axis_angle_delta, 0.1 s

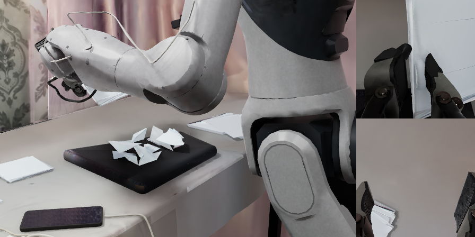R 475 -344 165, 33 23 -91, 26 -95 -14, 88. L 429 216 190, 59 -66 -47, -44 -75 50, 12. Camera -445 994 451, 57 -77 -30, -80 -60 0

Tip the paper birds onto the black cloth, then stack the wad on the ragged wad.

right position: 0.0 0.0 0.0; gripper: 8.9
left position: 0.2 -2.0 0.9; rotation: -0.18 0.88 -0.44 4.1; gripper: 0.0
